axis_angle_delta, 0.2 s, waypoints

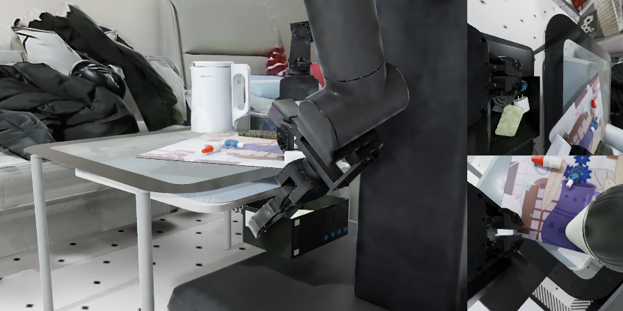R 109 -63 20, 3 -2 -100, -78 -63 -1, 13. L 20 138 -78, 67 0 -74, 0 -100 0, 2. Camera -510 720 198, 71 -68 -18, -69 -72 0

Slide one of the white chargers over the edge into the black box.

right position: -1.7 2.3 -0.2; rotation: 0.03 0.01 1.00 1.0; gripper: 1.2
left position: 0.0 0.0 0.0; gripper: 0.0
